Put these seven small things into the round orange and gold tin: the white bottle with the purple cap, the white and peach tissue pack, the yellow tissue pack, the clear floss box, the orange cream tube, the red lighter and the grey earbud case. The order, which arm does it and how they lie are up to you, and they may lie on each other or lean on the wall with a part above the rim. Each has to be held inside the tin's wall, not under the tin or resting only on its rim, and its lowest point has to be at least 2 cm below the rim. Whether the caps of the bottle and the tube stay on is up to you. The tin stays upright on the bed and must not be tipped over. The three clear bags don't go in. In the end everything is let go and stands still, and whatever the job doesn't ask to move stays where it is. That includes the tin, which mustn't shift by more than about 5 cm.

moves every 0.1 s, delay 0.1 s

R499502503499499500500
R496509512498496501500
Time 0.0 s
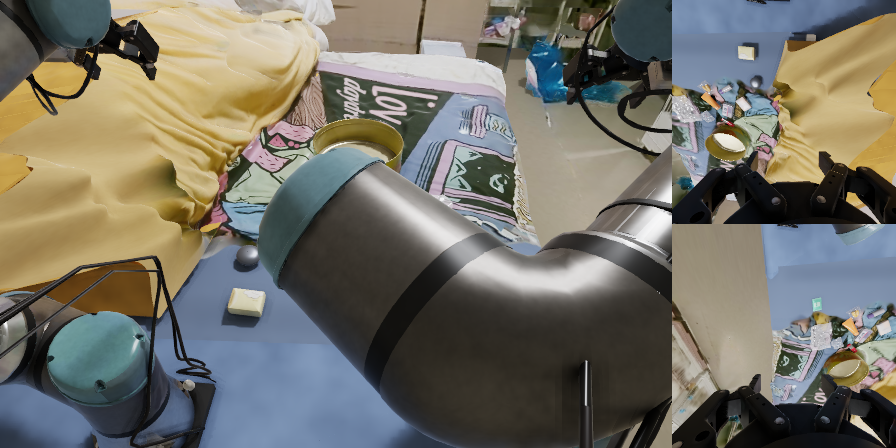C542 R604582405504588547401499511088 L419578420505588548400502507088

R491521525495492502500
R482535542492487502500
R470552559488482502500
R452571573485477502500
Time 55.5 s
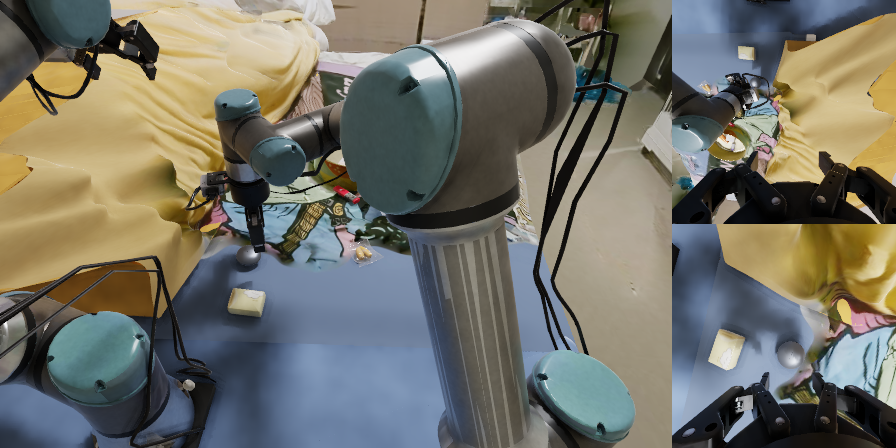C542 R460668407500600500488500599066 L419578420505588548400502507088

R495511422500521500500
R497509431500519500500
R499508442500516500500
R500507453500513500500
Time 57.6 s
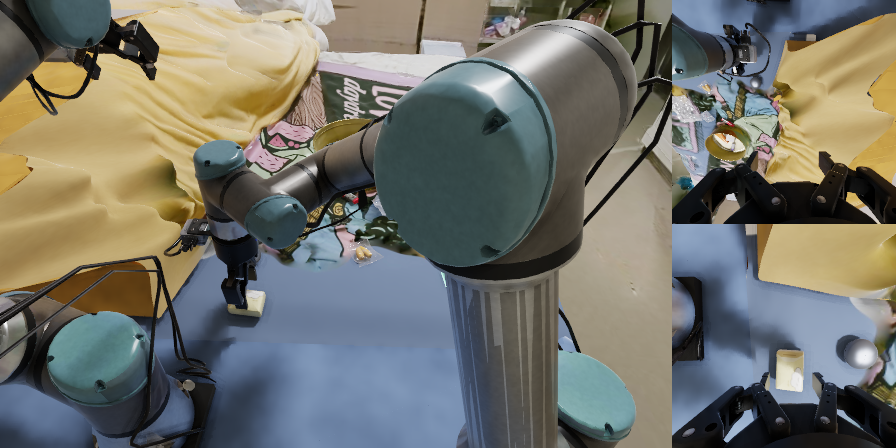C542 R459673383500600500512500599066 L419578420505588548400502507088

R496521500500504500500
R496522500500503500500
R497519500
R498516500
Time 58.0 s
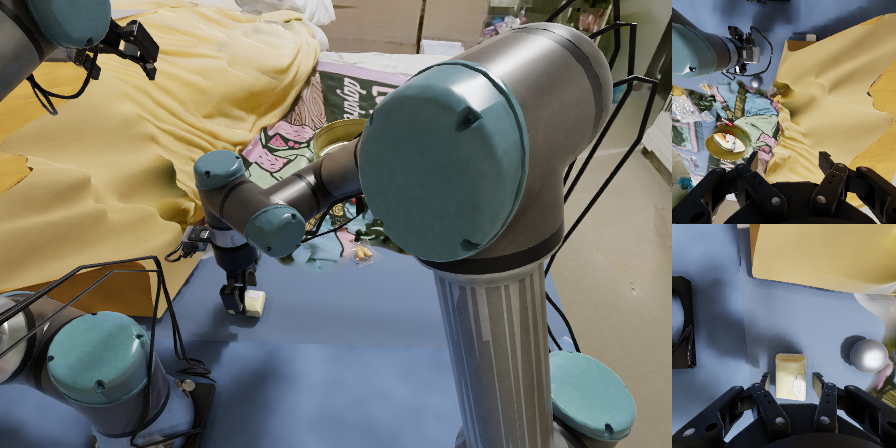C542 R458678383500600500514500599066 L419578420505588548400502507088

R499512499
R500508499
R500505500500500500460
R500503500500500500460
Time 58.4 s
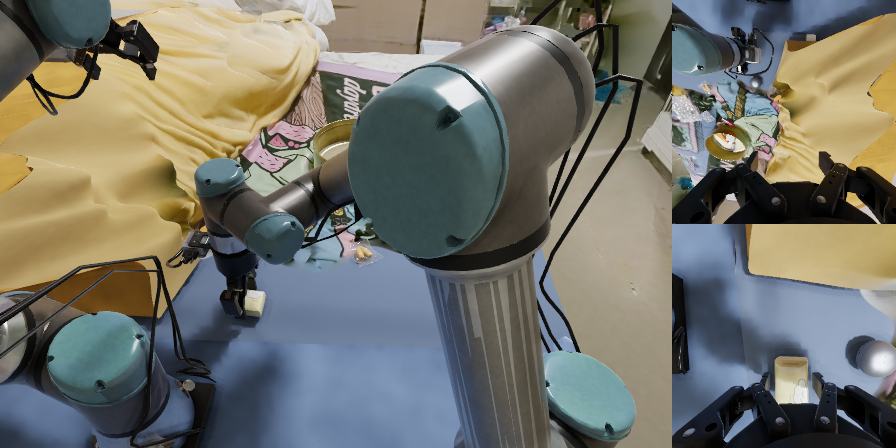C542 R458680383500600500515500599066 L419578420505588548400502507088

R500502500500500500460
hold
R500500500500500500460
R501500500500500500460
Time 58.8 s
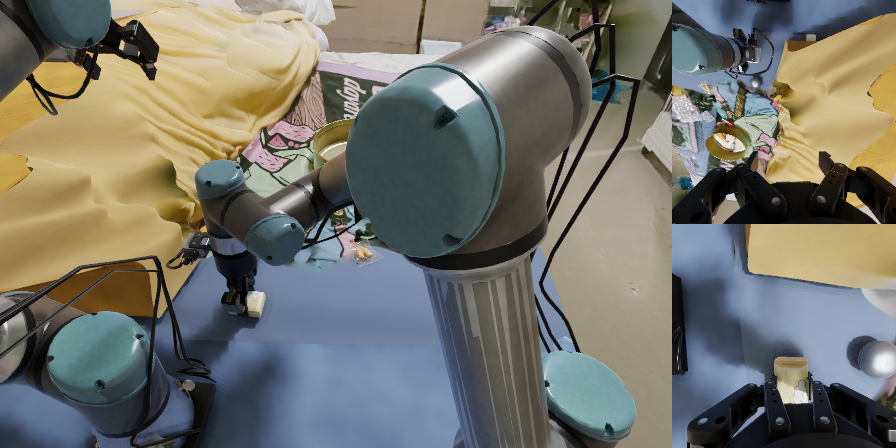C542 R458681383500600500515500599040 L419578420505588548400502507088

R501493500500500500460
R500487500500500500460
R503473505500498500490
R505459510500495500490
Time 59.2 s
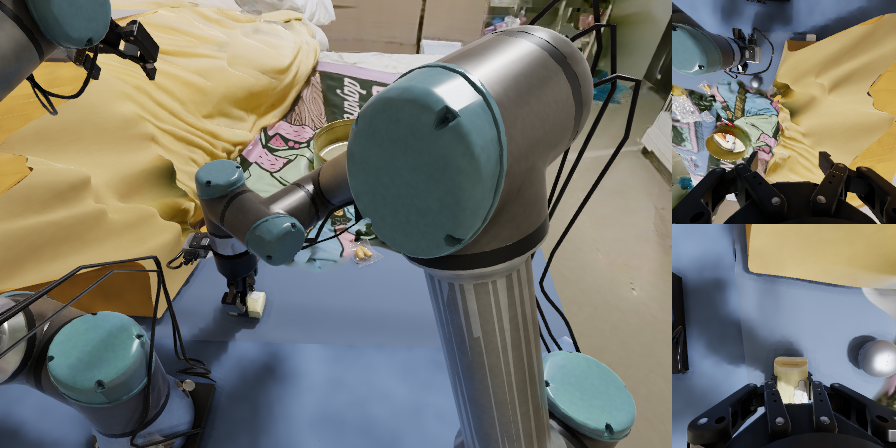C542 R458679383500600500514500599040 L419578420505588548400502507088

R510456520500492500490
R514457529500491500490
R514466528500490500490
R513474525500489500490
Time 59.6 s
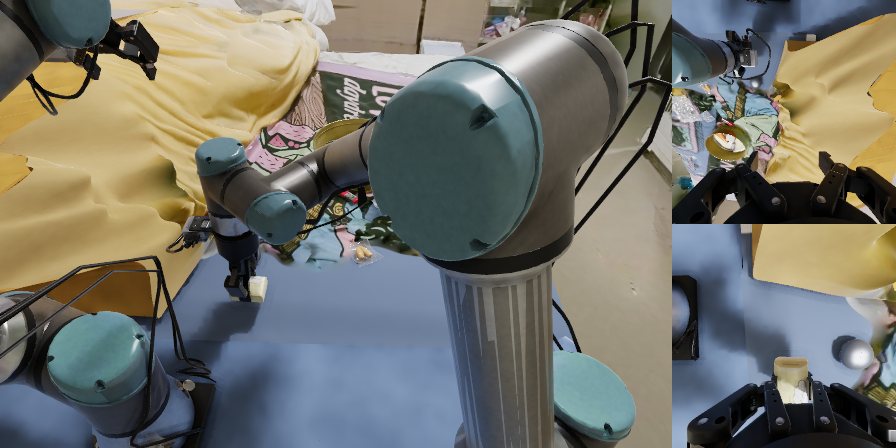C542 R460670387501600500508500600040 L419578420505588548400502507088

R509483518500492500490
R506489512501494501490
R503493507501497501490
R501495504
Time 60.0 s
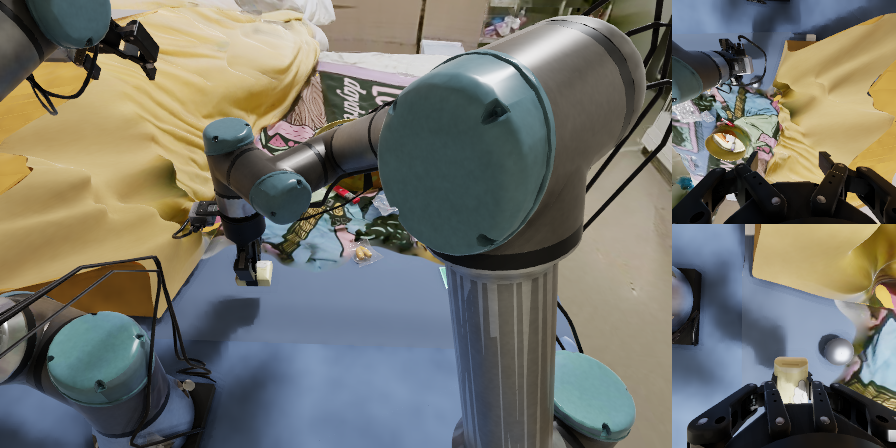C542 R463667391500600500501500600040 L419578420505588548400502507088

R500496503
R500497502
R500498501
hold
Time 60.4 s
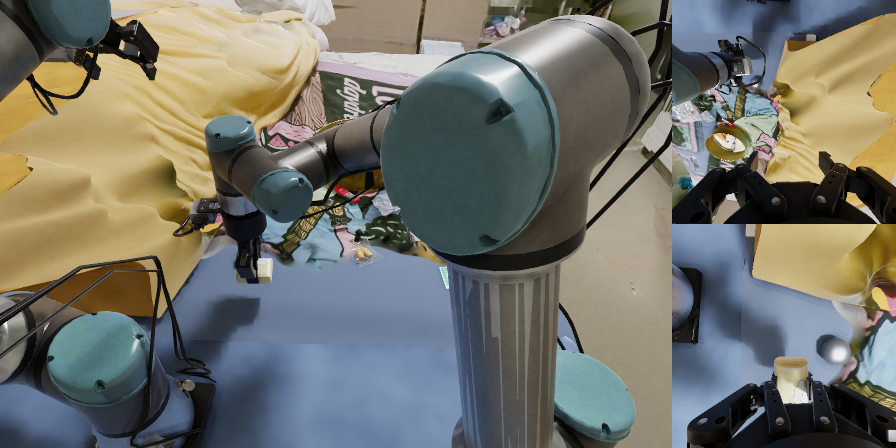C542 R463666392500600500501500600040 L419578420505588548400502507088

hold
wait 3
R500500505
R499498519500498499490
R499495541500496499490
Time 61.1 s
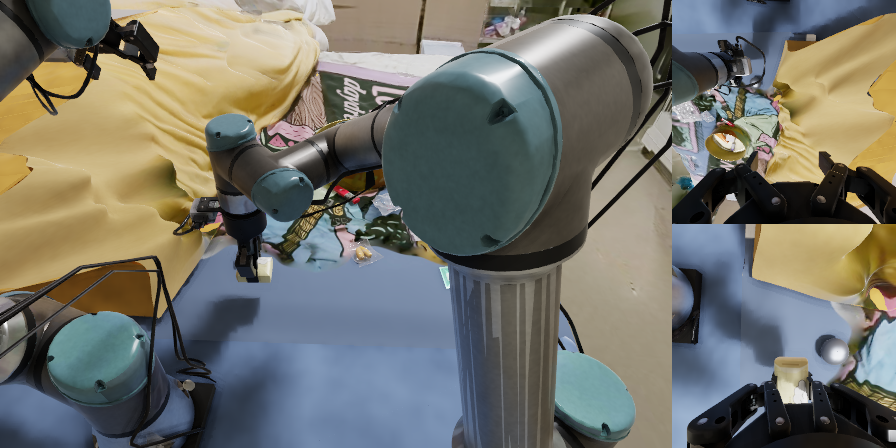C542 R462665393500600500501500600040 L419578420505588548400502507088

R499492568500493499490
R503489596500490500490
R510487622500488500490
R510490601499490500490
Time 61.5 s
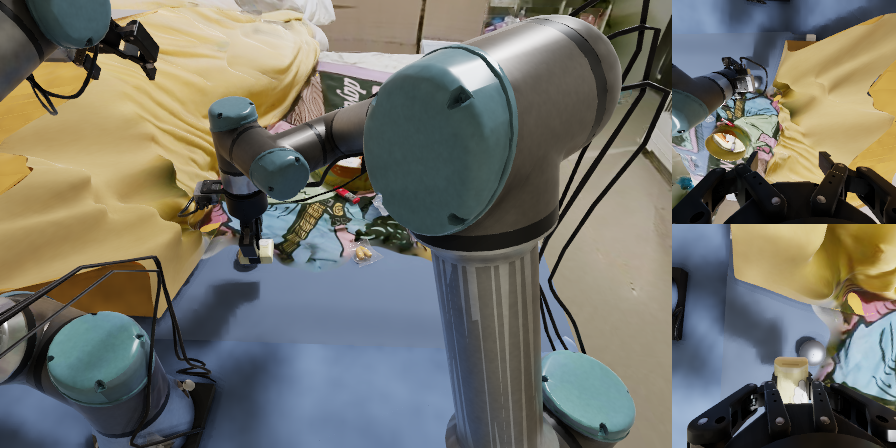C542 R462663410500600500495500600040 L419578420505588548400502507088

R519489616499488500490
R531489630499486500490
R528492606500489500490
R543492623500487500490
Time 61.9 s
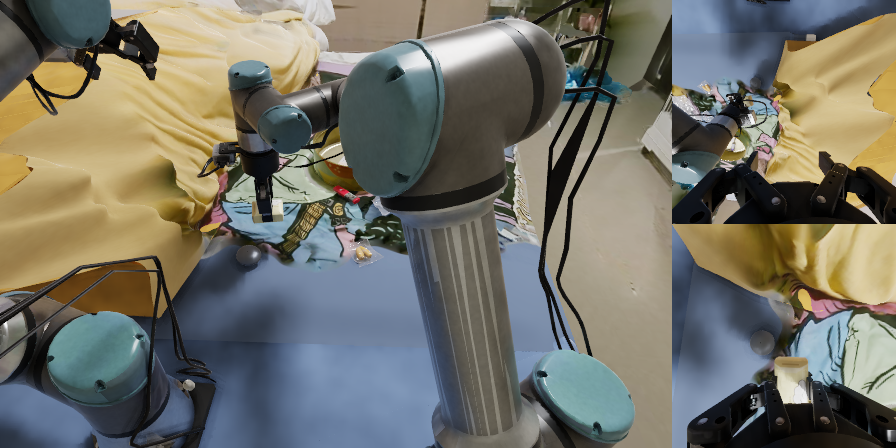C542 R467660438500600500485500599040 L419578420505588548400502507088

R558493634500486500490
R550495608500488500490
R567496619500486500490
R552498586500490500490
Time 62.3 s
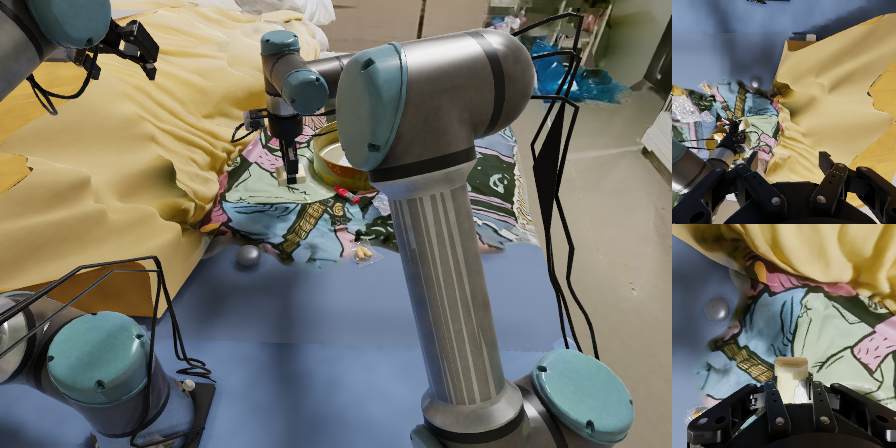C542 R480658470500600500473500596040 L419578420505588548400502507088

R569499597500488499490
R584500604500487499490
R571500584500489499490
R585502587500488500490
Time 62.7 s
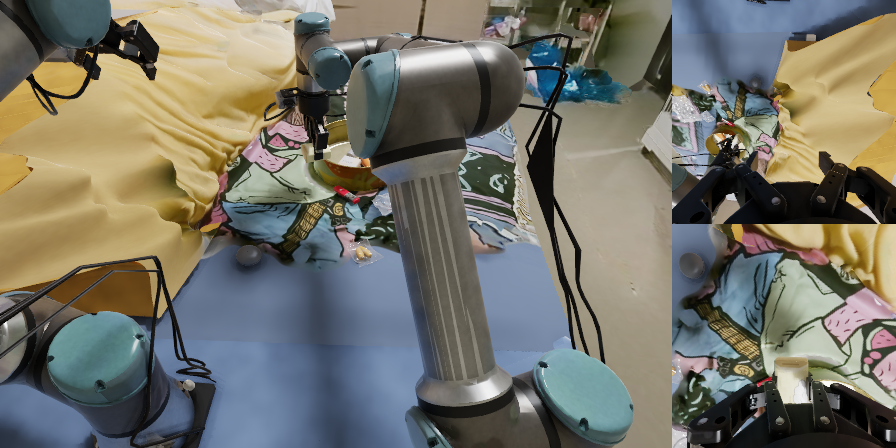C542 R495658491500600500465500594040 L419578420505588548400502507088

R592503583499488500490
R599504580499487500490
R598505572499488500490
R587505558500490500490
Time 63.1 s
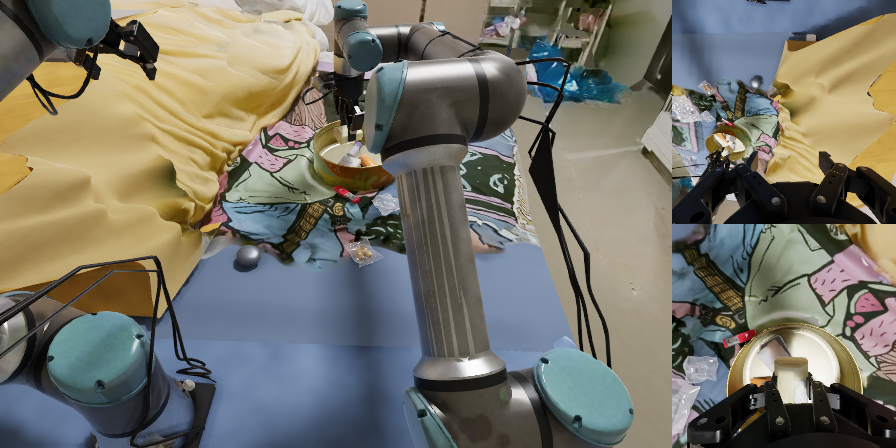C542 R517658510500600500456500590040 L419578420505588548400502507088

R567505542500492500490
R544504526500495500490
R526503515500497500490
R513503507
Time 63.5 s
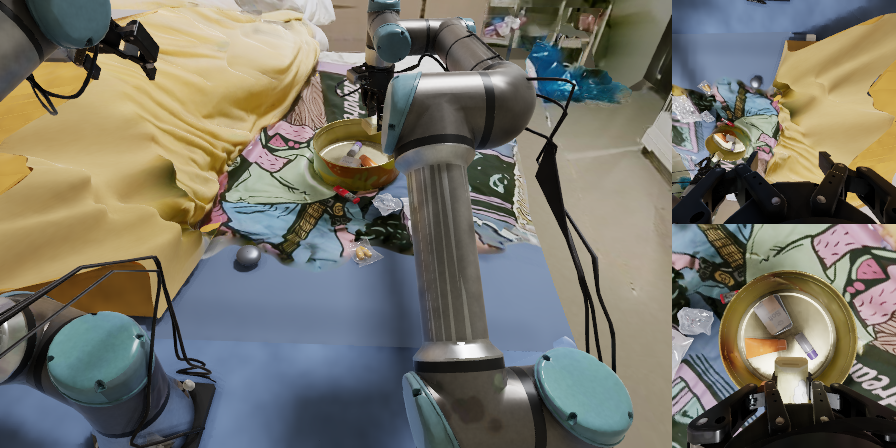C542 R532659520500600500451500587040 L419578420505588548400502507088

R506502503
R503502501
R501502501
hold
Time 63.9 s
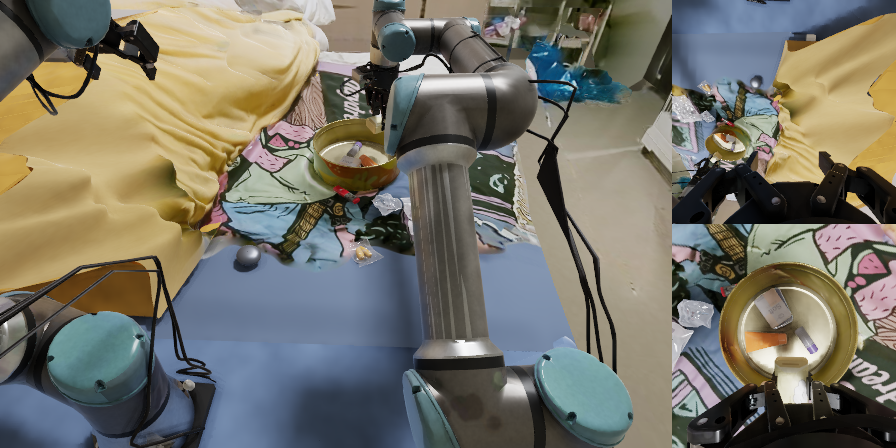C542 R533659521500600500450500587040 L419578420505588548400502507088

hold
hold
hold
hold
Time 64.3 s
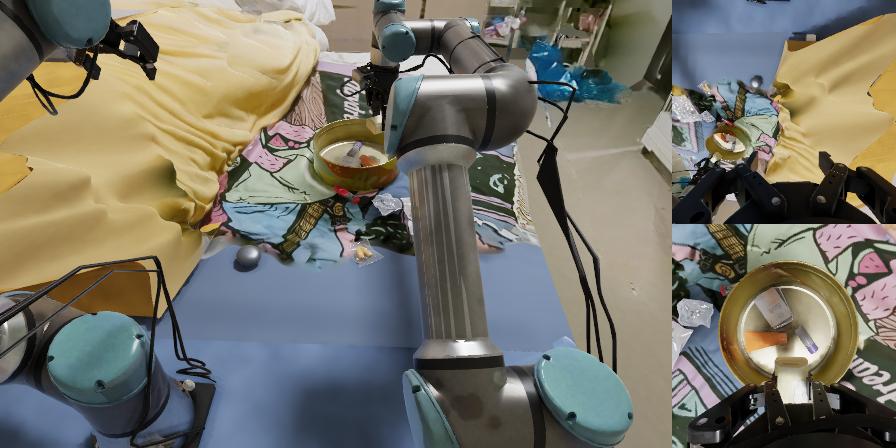C542 R533659521500600500450500587040 L419578420505588548400502507088

hold
R500505499
R500511499
R500517499
R500521499
R500523500
R501524500
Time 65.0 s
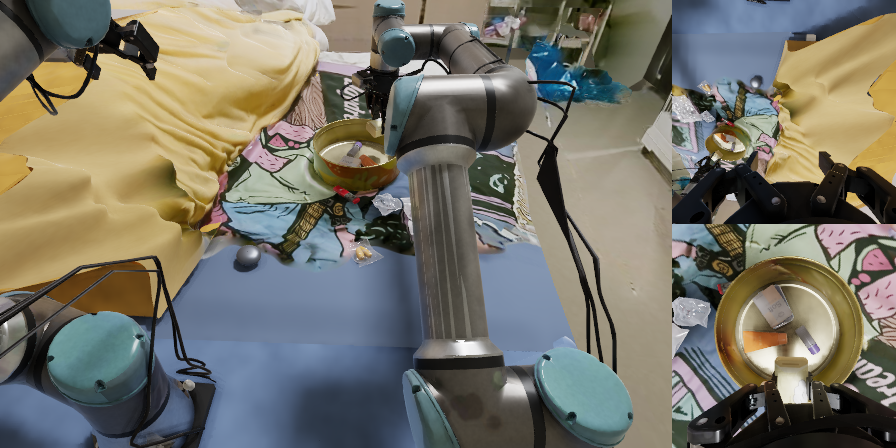C542 R533664521500600500450500587040 L419578420505588548400502507088

R501525500
R501525499
R501525499
R501525499
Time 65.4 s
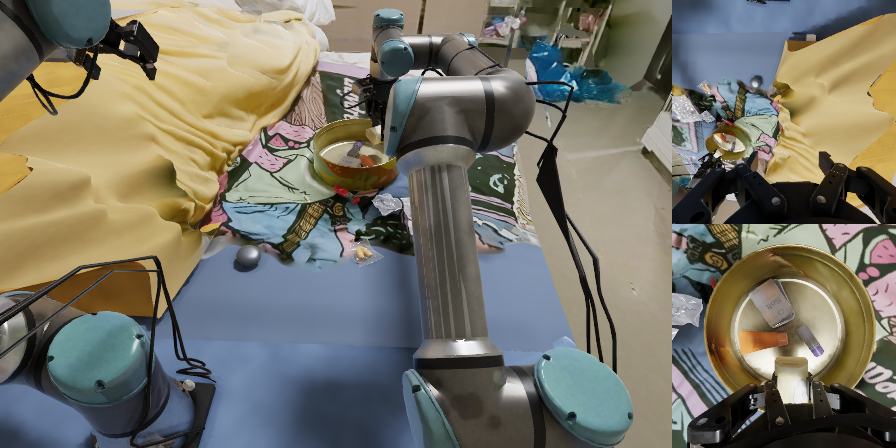C542 R533669521500600500450500587040 L419578420505588548400502507088

R501525499
R501526500
R501526500
R501526500
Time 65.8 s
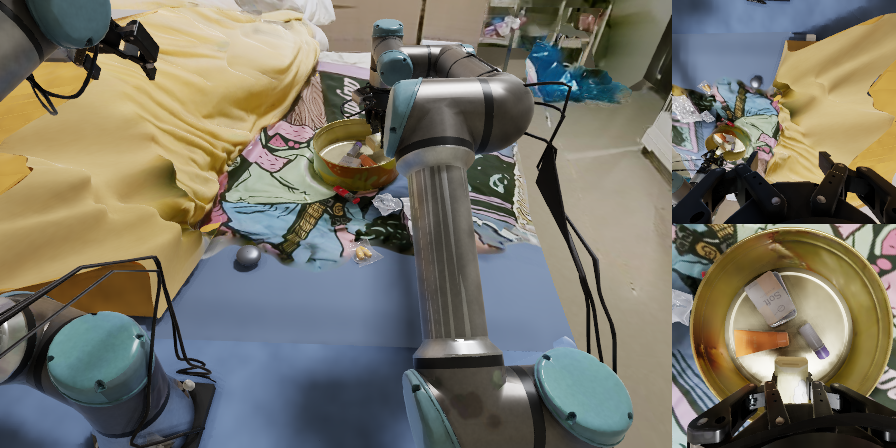C542 R533675521500600500450500587040 L419578420505588548400502507088

R501522500
R501518500
R501513499500500500520
R500510499500500500520
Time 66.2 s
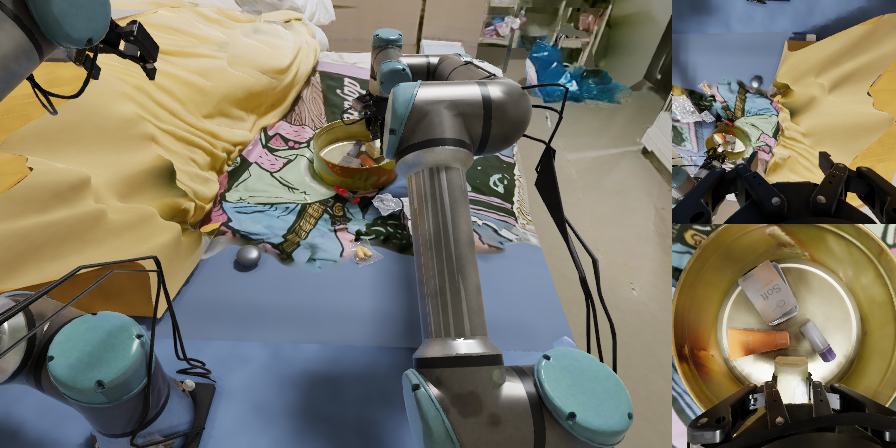C542 R533680521500600500450500587040 L419578420505588548400502507088

R500506499500500500520
R500504500500500500520
R500496500500500500516
R500488500
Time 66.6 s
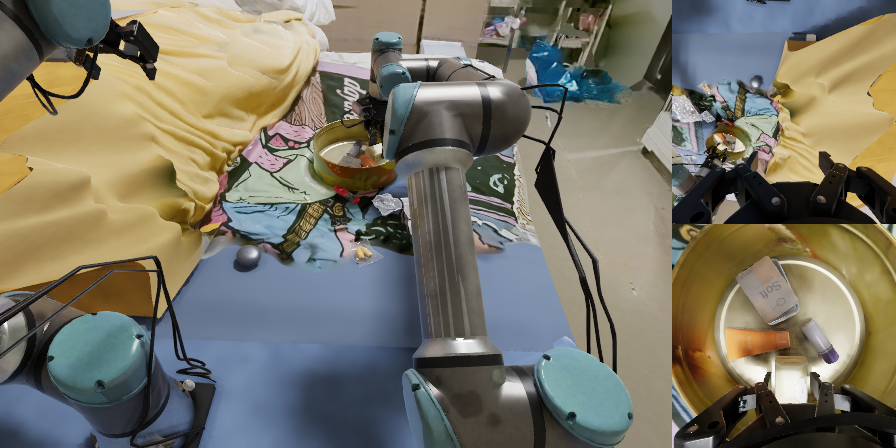C542 R533681521500600500450500587060 L419578420505588548400502507088

R500471500
R500455500
R500443500500500500516
R500437500500500500516
